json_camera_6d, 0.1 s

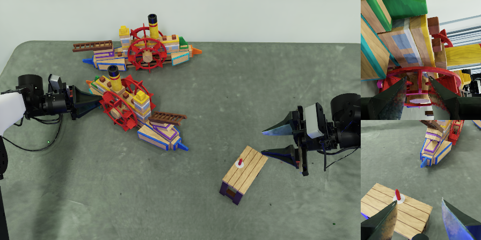R 202 53 657, -86 14 49, 20 -79 58, 49. L -237 -56 813, 96 -11 26, 19 -44 -88, 24. Camera 708, 0 -58 -81
{"right": {"position": [0.202, 0.053, 0.657], "rotation": [-0.469, -0.594, -0.653, 0.197, -0.791, 0.579], "gripper": 0.049}, "left": {"position": [-0.237, -0.056, 0.813], "rotation": [-0.213, -0.890, 0.403, 0.188, -0.442, -0.877], "gripper": 0.024}}

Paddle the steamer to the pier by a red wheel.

{"right": {"position": [0.202, 0.053, 0.657], "rotation": [-0.469, -0.594, -0.653, 0.197, -0.791, 0.579], "gripper": 0.050}, "left": {"position": [-0.238, -0.058, 0.812], "rotation": [-0.218, -0.891, 0.399, 0.204, -0.441, -0.874], "gripper": 0.000}}
